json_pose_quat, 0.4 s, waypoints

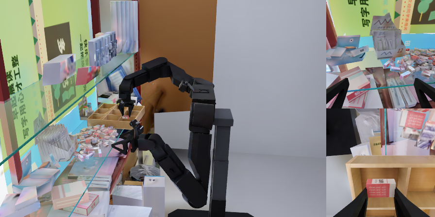R 558 -210 78, 1 6 -100, 100 -8 1, 38. L 496 280 142, 98 -15 -9, -15 -99 0, 99. Base. Camera 165 1639 806, 9 -94 -34, -100 -9 0
{"right": {"position": [0.558, -0.210, 0.078], "rotation": [0.019, -0.735, -0.677, -0.027], "gripper": 0.038}, "left": {"position": [0.496, 0.280, 0.142], "rotation": [0.051, 0.736, -0.057, 0.672], "gripper": 0.099}, "base": [0.000, 0.000, 0.000]}

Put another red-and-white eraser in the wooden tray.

{"right": {"position": [0.560, -0.211, 0.065], "rotation": [0.011, -0.733, -0.679, -0.037], "gripper": 0.034}, "left": {"rotation": [0.052, 0.737, -0.056, 0.671]}}
